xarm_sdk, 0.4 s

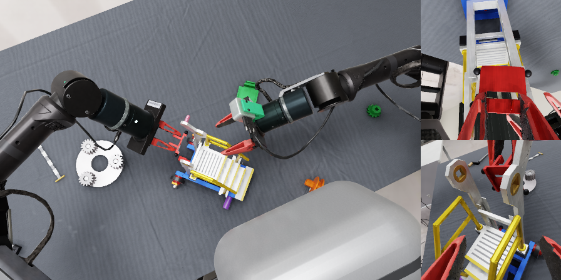R 355 -38 238, 14 89 -44, 93 -27 -24, 65. L 398 72 254, -38 -47 -80, 64 -76 14, 24. Camera 217 68 923, 21 -10 -97, -44 -90 0
right.set_servo_cartesian([355.4, -37.5, 238.2, -151.2, -59.9, 48.7])
right.set_gripper_position(615)
left.set_servo_cartesian([398.2, 71.5, 253.9, 170.0, 36.0, 34.4])
left.set_gripper_position(225)

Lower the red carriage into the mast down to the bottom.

right.set_servo_cartesian([355.5, -37.6, 238.2, -151.2, -59.9, 48.7])
right.set_gripper_position(628)
left.set_servo_cartesian([381.1, 57.8, 255.7, 180.2, 44.4, 42.5])
left.set_gripper_position(0)
